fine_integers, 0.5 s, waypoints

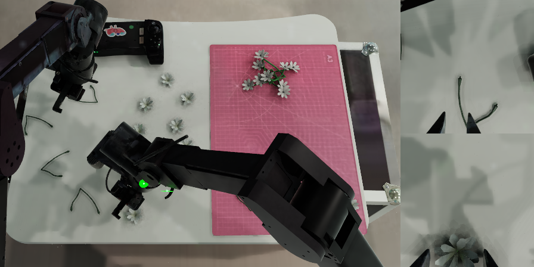R 278 110 13, 19 28 -94, 83 -56 0, 42. L 471 243 57, 11 31 -94, 94 -34 -1, 17. Camera 0 -4 845, 42 -2 -91, -2 -100 1
27824,11050,1269,-25958,-13834,-4531,4179,47110,24342,5714,-23901,-16702,-4014,1723

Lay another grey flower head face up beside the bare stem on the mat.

27895,10902,1162,-25994,-13838,-4586,2728,47108,24341,5723,-23904,-16702,-4016,1812
